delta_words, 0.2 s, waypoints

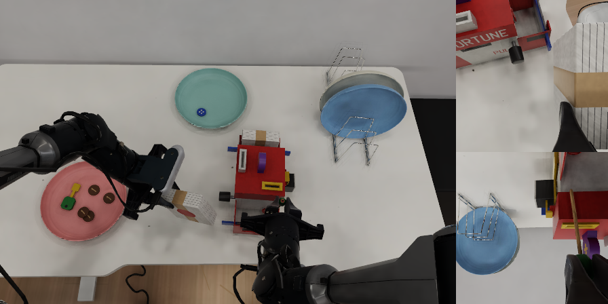R 118 671 220, 15 61 78, -99 3 16, 14. L -98 673 236, 51 85 -15, -29 1 -96, 28. Camera 854, 2 90 44, 100 -2 0

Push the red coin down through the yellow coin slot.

R left 7 down 14 away 5 tipright 1 close 14 L right 0 tipleft 1 close 11
